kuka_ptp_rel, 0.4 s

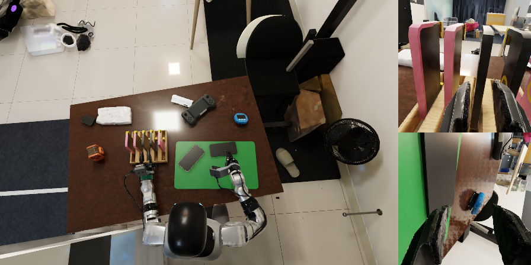R joints -18 -38 19 -17 -54 16 40, 346 -161 90, 82 17 -54, 53 11 84, 44. L joints -11 14 15 15 -15 -20 -9, 355 254 102, 99 11 13, 11 -99 0, 26. Camera 73 -29 1151, 35 1 -94, 0 -100 -1

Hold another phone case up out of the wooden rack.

R: PTP_REL {A1 0.63, A2 -2.82, A3 -3.51, A4 -0.56, A5 7.20, A6 -4.76, A7 0.32}
R: GRIP(54.8)
L: PTP_REL {A1 -9.66, A2 2.67, A3 0.72, A4 13.46, A5 -1.00, A6 -3.15, A7 -4.18}
L: GRIP(26.3)
